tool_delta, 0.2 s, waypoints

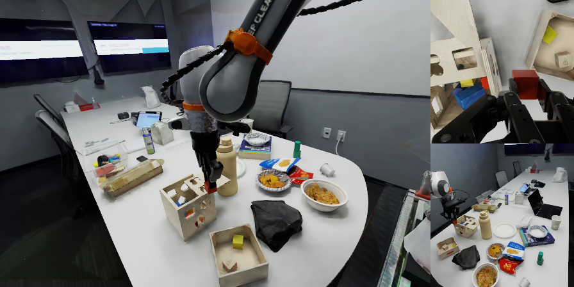R -43 324 435, 0 100 0, 45 0 -89, 28. Camera 542, -4 42 91, 100 9 0

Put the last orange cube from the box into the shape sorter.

R469451500497502489472
